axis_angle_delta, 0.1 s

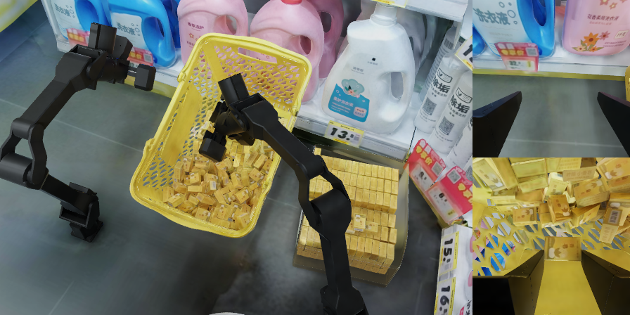R 301 114 208, 25 67 -70, -94 -2 -35, 37. L 352 357 277, 76 1 -65, 2 -100 0, 86. Camera -406 -253 1064, 58 24 -78, 38 -92 0

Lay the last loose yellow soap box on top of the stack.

right position: -0.3 -0.5 0.5; rotation: -0.70 -0.71 0.11 2.6; gripper: 3.2
left position: 0.0 0.0 0.0
